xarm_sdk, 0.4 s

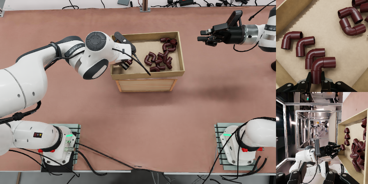R 425 -245 406, 1 100 0, 0 0 -100, 41. L 375 136 257, 28 -13 -95, -68 -72 -10, 22. Camera -55 34 1047, 32 2 -95, -1 -100 -2
right.set_servo_cartesian([425.5, -244.8, 405.9, -90.2, 0.2, -0.5])
right.set_gripper_position(389)
left.set_servo_cartesian([375.4, 136.2, 256.9, -173.8, -17.3, -45.3])
left.set_gripper_position(215)

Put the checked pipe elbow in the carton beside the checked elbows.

right.set_servo_cartesian([425.3, -244.4, 405.7, -90.3, 0.2, -0.5])
right.set_gripper_position(392)
left.set_servo_cartesian([376.0, 133.0, 242.4, -174.1, -17.1, -44.8])
left.set_gripper_position(347)
